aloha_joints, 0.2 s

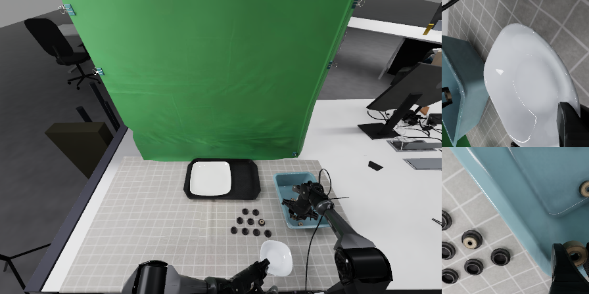R joints 1 92 -66 1 68 32, 295 -285 118, 0 1 -100, -50 -87 -1, 20. L joints -88 101 -50 95 22 -26, 106 -124 84, 40 -63 -66, -37 55 -75, 3. Camera -48 33 923, 69 1 -72, 0 -100 -2
[-1.533, 1.767, -0.877, 1.666, 0.377, -0.454, 0.03, 0.016, 1.604, -1.149, 0.021, 1.182, 0.552, 0.20]

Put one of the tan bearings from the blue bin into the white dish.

[-1.533, 1.767, -0.877, 1.666, 0.377, -0.454, 0.00, 0.090, 1.489, -1.080, 0.014, 1.187, 0.536, 0.09]
